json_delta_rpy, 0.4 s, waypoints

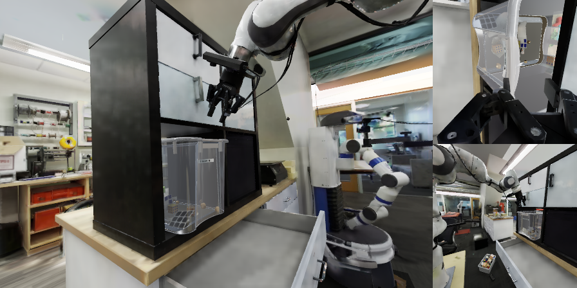R 709 26 402, 53 0 -85, 85 0 53, 51. Camera 376 518 284, 57 -82 4, -82 -57 -6

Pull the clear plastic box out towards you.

{"arm": {"position": {"x": 29.2, "y": -6.1, "z": -74.6}, "rotation": {"roll": 0.1, "pitch": 0.0, "yaw": 0.7}, "grip": 0.57}}
